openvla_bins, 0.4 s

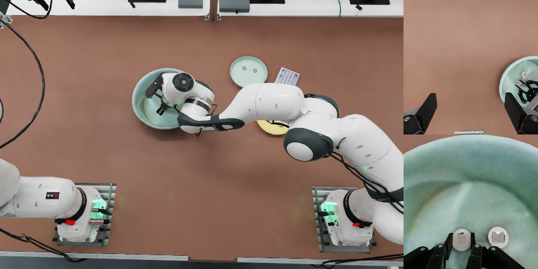R -174 -132 1123, -33 11 94, 55 -79 28, 32. L -475 -425 813, 6 31 95, 100 -2 -5, 89. Camera 1038, -1 -33 -94

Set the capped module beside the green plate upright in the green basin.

128 128 128 128 128 128 56 128 128 128 128 128 128 255
